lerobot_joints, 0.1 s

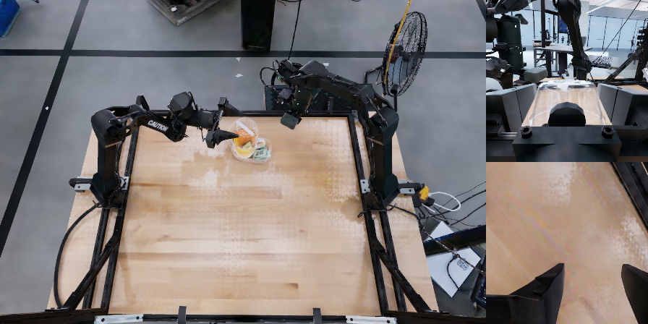R joints -47 121 100 -69 0 -15, 300 -192 91, 1 -1 -100, 84 -54 1, 41. L joints 43 118 52 74 55 171, 204 21 195, -23 -97 9, -97 23 5, 76. Camera -302 6 1020, 41 0 -91, 1 -100 0
{"right_j1.pos": -47.3, "right_j2.pos": 120.7, "right_j3.pos": 99.9, "right_j4.pos": -69.1, "right_j5.pos": 0.3, "right_j6.pos": -15.1, "right_grip.pos": 51, "left_j1.pos": 43.0, "left_j2.pos": 117.9, "left_j3.pos": 51.8, "left_j4.pos": 74.1, "left_j5.pos": 55.4, "left_j6.pos": 170.7, "left_grip.pos": 96}

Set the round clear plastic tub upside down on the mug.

{"right_j1.pos": -47.3, "right_j2.pos": 120.7, "right_j3.pos": 99.9, "right_j4.pos": -69.1, "right_j5.pos": 0.3, "right_j6.pos": -15.1, "right_grip.pos": 50, "left_j1.pos": 42.8, "left_j2.pos": 119.3, "left_j3.pos": 52.3, "left_j4.pos": 76.2, "left_j5.pos": 54.9, "left_j6.pos": 170.8, "left_grip.pos": 83}
